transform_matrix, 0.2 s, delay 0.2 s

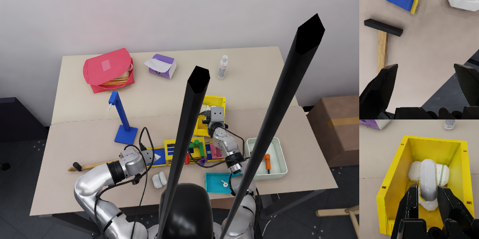R 478 -145 91, 83 3 -55, 2 -100 -3, 20. L 254 176 85, 5 10 -99, -90 -44 -9, 73. Camera -49 21 1004, 49 -3 -87, -5 -100 1
right matrix: 0.551 0.015 0.834 0.478 -0.016 -0.999 0.029 -0.145 0.834 -0.029 -0.550 0.091; gripper: 0.020
left matrix: 0.442 -0.896 0.046 0.254 -0.894 -0.436 0.100 0.176 -0.070 -0.086 -0.994 0.085; gripper: 0.073

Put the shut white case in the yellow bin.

right matrix: 0.502 -0.001 0.865 0.495 -0.002 -1.000 0.000 -0.139 0.865 -0.001 -0.502 0.082; gripper: 0.010
left matrix: 0.335 -0.941 -0.050 0.235 -0.921 -0.338 0.196 0.129 -0.201 -0.020 -0.979 0.064; gripper: 0.074
